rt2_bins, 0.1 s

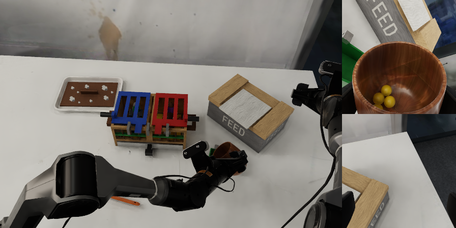R 387 -414 268, 77 -23 -59, -29 -96 0, 98. L 282 -200 108, 72 -53 -44, -2 -66 75, 76. Camera -152 -69 821, 63 5 -77, 8 -100 0

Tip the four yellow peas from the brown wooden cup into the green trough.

0 128 128 128 128 128 128 1 129 123 126 127 128 127 167
